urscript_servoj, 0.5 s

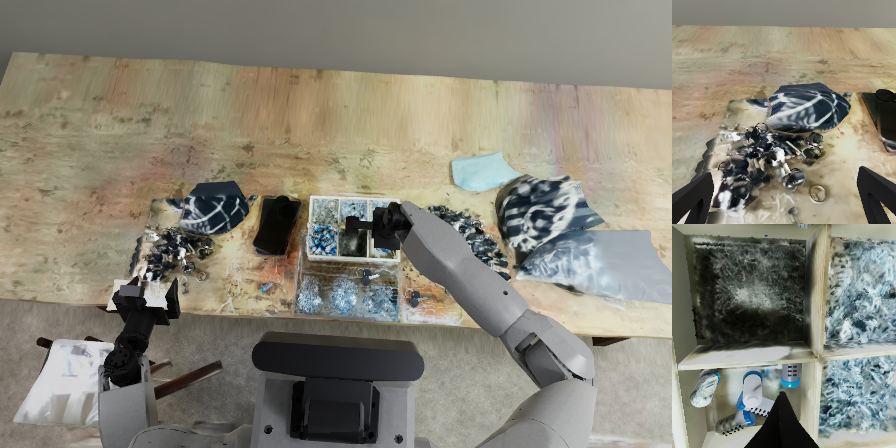R joints -35 -35 57 93 27 -42 67, 561 -84 60, 16 19 -97, 99 1 16, 0. L joints -41 8 29 -127 19 21 19, 367 427 174, 94 -2 -34, -1 -100 3, 89. Camera 73 3 1331, 37 2 -93, 7 -100 1
servoj([-0.6061, -0.6171, 0.9969, 1.6290, 0.4649, -0.7286, 1.1735]) # right
rq_move(255) # right
servoj([-0.7147, 0.1478, 0.5085, -2.2116, 0.3373, 0.3721, 0.3294]) # left
rq_move(3) # left

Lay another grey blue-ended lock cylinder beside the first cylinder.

servoj([-0.5760, -0.5949, 0.9516, 1.6174, 0.5175, -0.7037, 1.1967]) # right
